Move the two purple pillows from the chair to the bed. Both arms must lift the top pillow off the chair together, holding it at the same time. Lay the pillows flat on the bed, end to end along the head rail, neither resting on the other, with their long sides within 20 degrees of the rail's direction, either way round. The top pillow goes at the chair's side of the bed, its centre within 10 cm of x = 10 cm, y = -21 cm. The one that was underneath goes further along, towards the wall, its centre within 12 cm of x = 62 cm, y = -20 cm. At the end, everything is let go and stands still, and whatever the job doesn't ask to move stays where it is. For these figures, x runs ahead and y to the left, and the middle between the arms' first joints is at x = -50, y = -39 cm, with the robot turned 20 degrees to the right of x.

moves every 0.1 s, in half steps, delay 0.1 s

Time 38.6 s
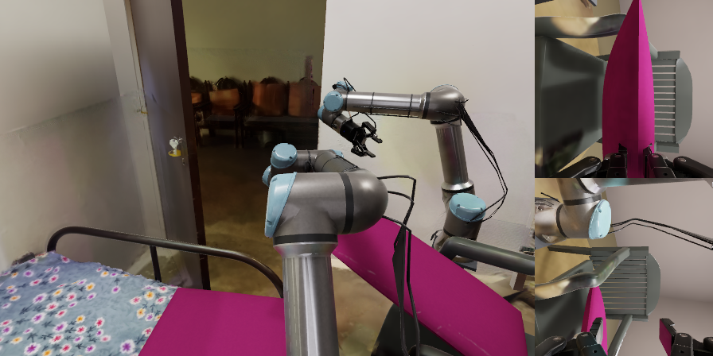C523 R609595540553529420520404479061 L567627454578534448528406481017

L456358524
L465392518501500504490
L472418512
L481450506
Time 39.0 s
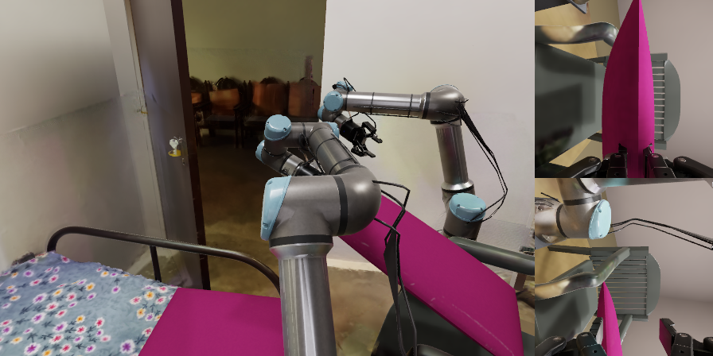C523 R609595540553529420520404479061 L562610457578535449529406480017

L488472502
L492486502
L496494501
hold
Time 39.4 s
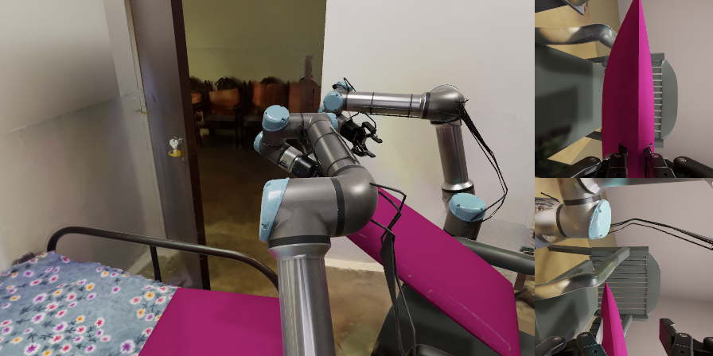C523 R609595540553529420520404479061 L560604458578536449530407480017

hold
hold
hold
hold
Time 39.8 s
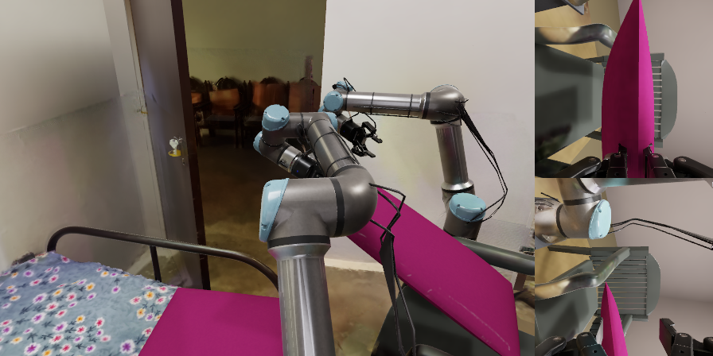C523 R609595540553529420520404479061 L560604458578536448530407480017

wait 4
L494494493500496500490
L487490488500494500490
L469472470500484502490
L453454453503476503490
L430432429504464507490
L411414408504454509490
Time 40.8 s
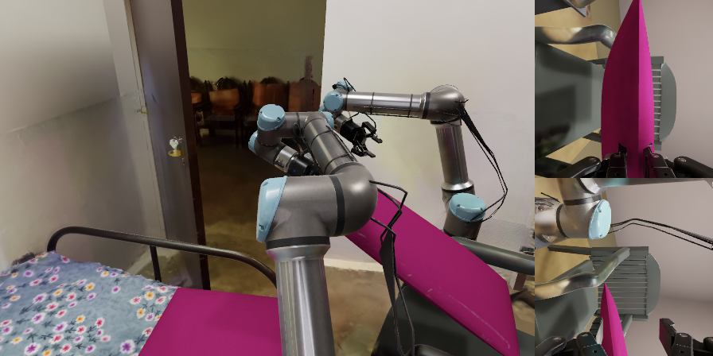C523 R609595540553529420520404479061 L557602455580537453532407482017

L395400389502446510490
L384390377502440512490
L378388368502434512490
L375390363502430512490
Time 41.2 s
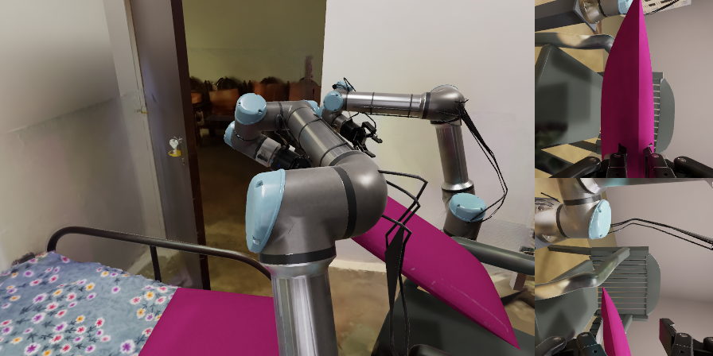C523 R609595540553529420520404479061 L544591443586541470539409489017

L374394357502426510490
L375398353502424510490
L376406348500420510490
L379412346500418510490
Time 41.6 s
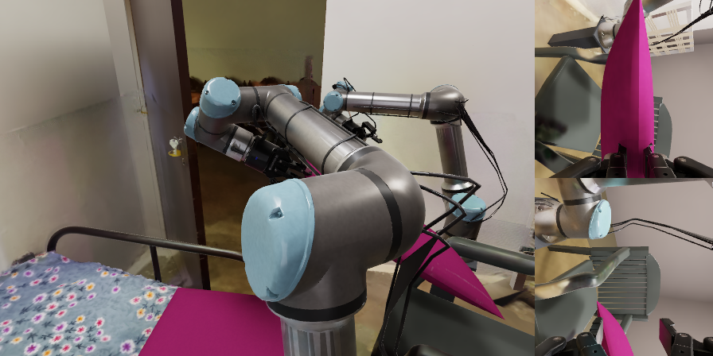C523 R609595540553529420520404479061 L529578426589545497545411501018

L383422345500416508490
L389432344500414508490
L393442345499414506490
L400450345499414506490
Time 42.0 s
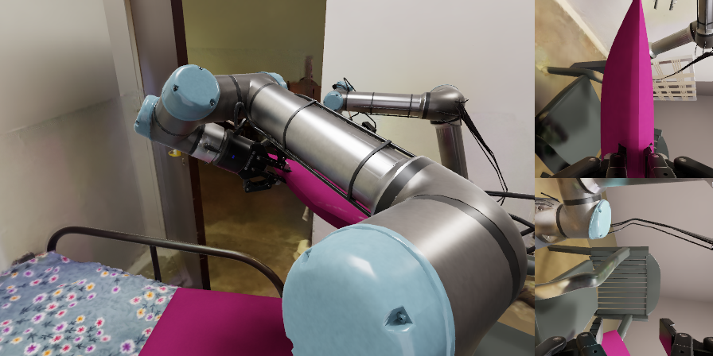C523 R609595540553529420520404479061 L514568407583548527545413517018

L404460349499414504490
L411466349499414504490
L414474353499414504490
L416480354499414504490
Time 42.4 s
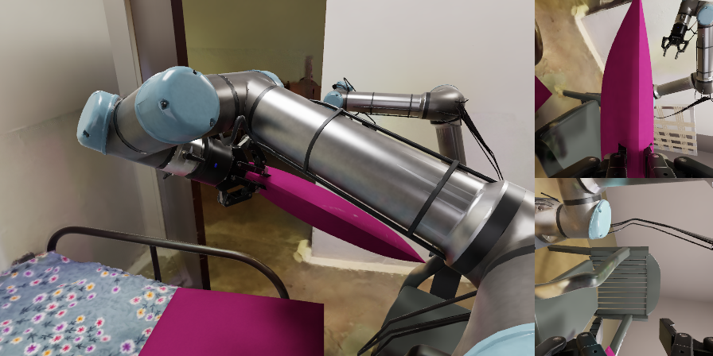C523 R609595540553529420520404479061 L504564391570550551539414531018

L411486361498414502490
L409490368498414502490
L399494382500414502490
L392498394500414502490
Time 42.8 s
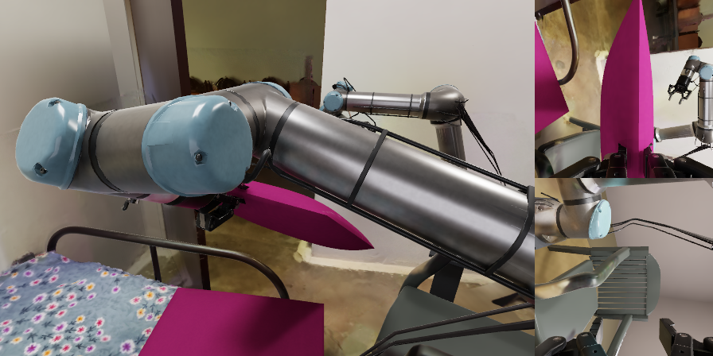C523 R609595540553529420520404479061 L492562372543552573525415546018

L379502411501414504490
L369506423501416504490
L357512442503416503490
L346516457503414503490
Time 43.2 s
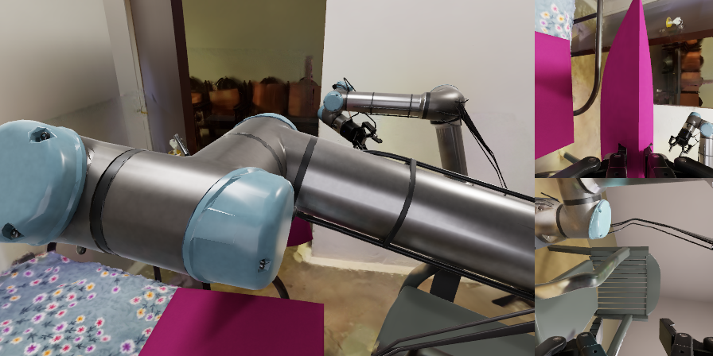C523 R609595540553529420520404479061 L477563361515553584508415552018

L330522479505414503490
L320526497505414503490
L306532521507416505490
L300536538507418505490
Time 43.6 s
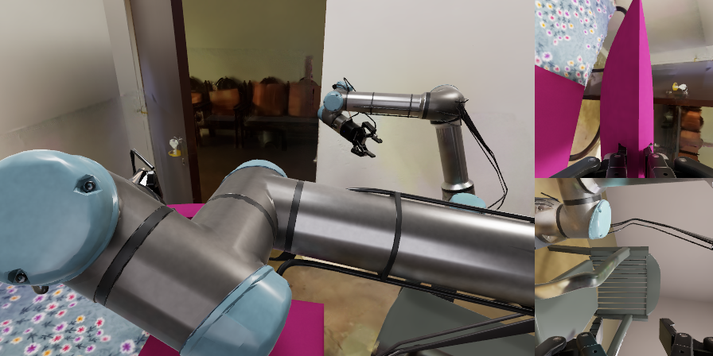C523 R609595540553529420520404479061 L460565358488553584493415552018

L295538556507422505490
L296540568509426504490
L298542578509428504490
L299546586509430506490
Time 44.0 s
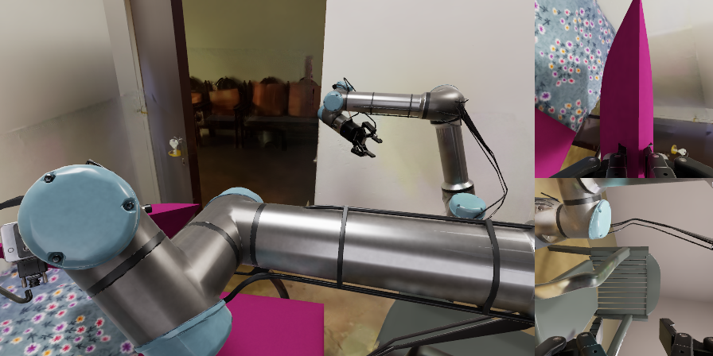C523 R609595540553529420520404479061 L433571364457551574475414545018

L307554594508432507490
L315560603508432507490
L330572616508436507490
L345584625508438507490
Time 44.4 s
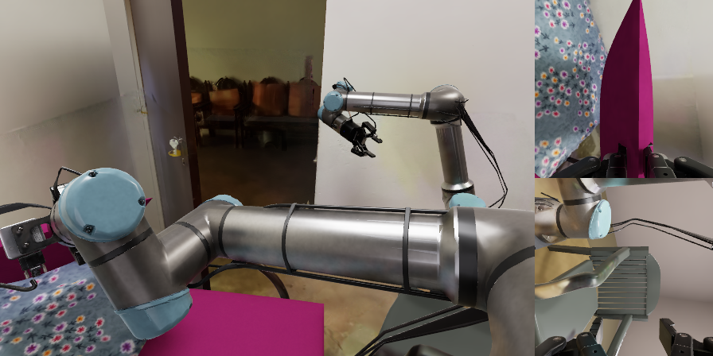C523 R609595540553529420520404479061 L412578373439549562466413536018

L367598637506442507490
L388610645506446509490
L414622651506452509490
L433630655506456509490
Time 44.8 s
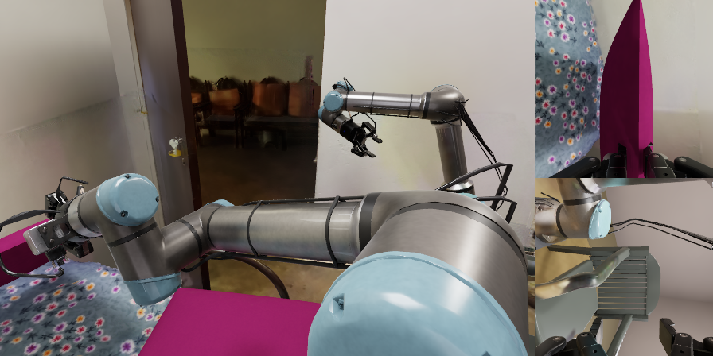C523 R609595540553529420520404479061 L393589388424547545460412525018

L455638655506462507490
L471644651504466507490
L487654632504472507490
L497662613503478505490
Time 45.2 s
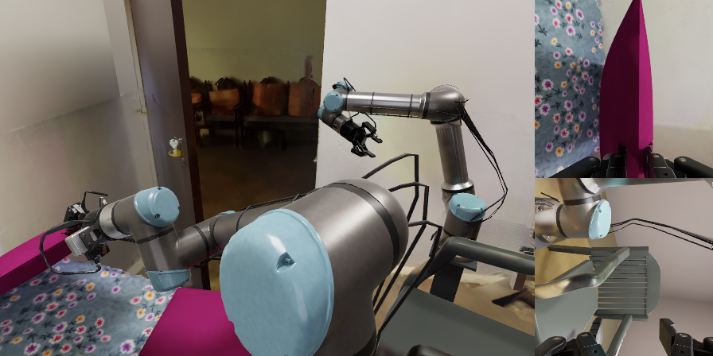C523 R609595540553529420520404479061 L385606406416544532459410516018

L511668581503484505490
L520672557503488503490
L527676531500492502484
L533676513500496502485
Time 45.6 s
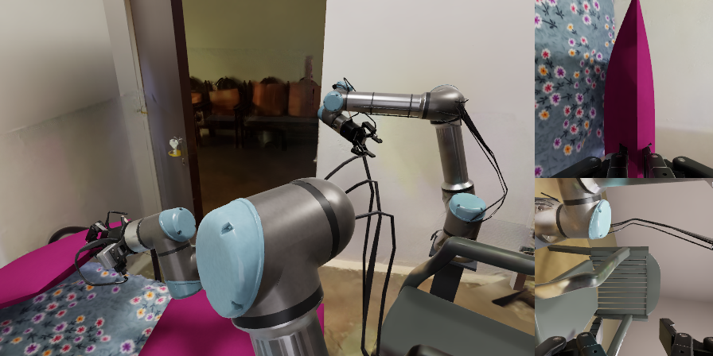C523 R609595540553529420520404479061 L385628420412542524460409511016

L533670503499498496485
L534666497498500492490
L530656496495500485490
L527648494493500477485
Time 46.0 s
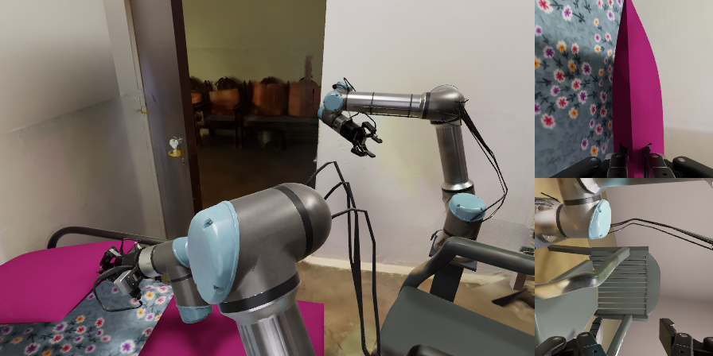C523 R609595540553529420520404479061 L389648421412542523459409511017

L523640495492500471483
L522636495491500467481
L519630494491500465480
L517626494490500463478
